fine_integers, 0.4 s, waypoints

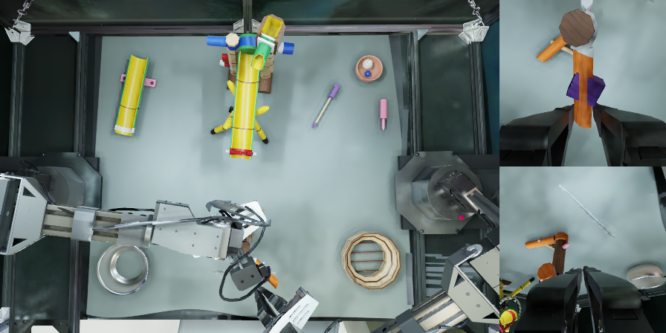R -209 -26 128, 39 42 -82, -74 68 -1, 0. L -53 44 137, 4 1 -100, -46 89 -1, 15. Camera 3 -2 854, 7 0 -100, 0 -100 0
-20912,-2586,12839,-10344,23433,3164,0,-5255,4358,13710,-7309,30176,44,1509

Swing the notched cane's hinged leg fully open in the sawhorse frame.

-18688,-5562,13528,-11987,22797,3851,0,-5238,4420,13706,-7195,30185,74,0
